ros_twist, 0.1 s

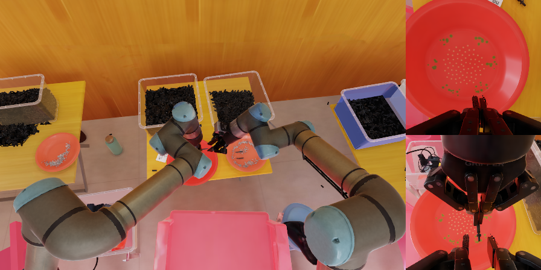R 600 -37 118, 0 57 -82, 100 0 0, 27. L 601 16 99, 0 -17 -99, 100 2 -1, 4. Camera 123 31 1129, 47 -3 -88, -7 -100 0

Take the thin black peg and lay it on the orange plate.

right_twist: {linear: {x: 0.006, y: 0.003, z: 0.006}, angular: {x: 0.00, y: 0.00, z: 0.00}}
right_gripper: {position: 0.027}
left_twist: {linear: {x: 0.007, y: 0.004, z: -0.005}, angular: {x: 0.01, y: -0.02, z: 0.06}}
left_gripper: {position: 0.000}
